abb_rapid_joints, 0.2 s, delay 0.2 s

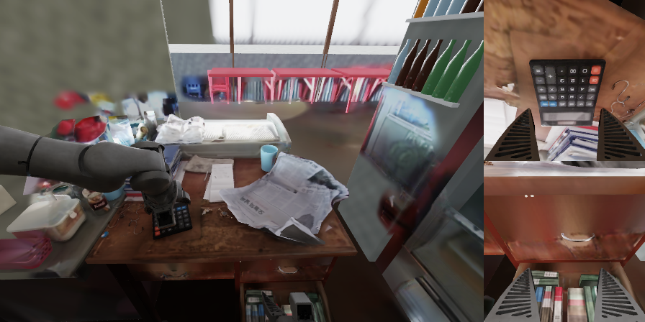R joints -107 2 -18 -131 -9 -24 -13, 328 -117 -135, 78 1 -62, 1 -100 0, 119. L joints -67 63 141 -135 41 15 -66, 528 264 53, 51 19 -84, -35 94 0, 119. Base. Camera 44 25 551, 84 -1 -54, -1 -100 1
T_ROB_R: MoveAbsJ [-106.8,2.3,-18.2,-130.8,-8.9,-23.5,-12.8], vmax, fine, tool0;
T_ROB_R: g_MoveTo 119.0;
T_ROB_L: MoveAbsJ [-67.2,62.5,141.3,-134.8,40.9,14.7,-66.4], vmax, fine, tool0;
T_ROB_L: g_MoveTo 119.1;
Set_base [0.0,0.0,0.0];

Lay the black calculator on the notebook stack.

T_ROB_L: MoveAbsJ [-66.9,60.8,143.0,-133.1,40.7,15.4,-64.4], vmax, fine, tool0;
T_ROB_L: g_MoveTo 119.8;
Set_base [-0.2,0.0,0.0];
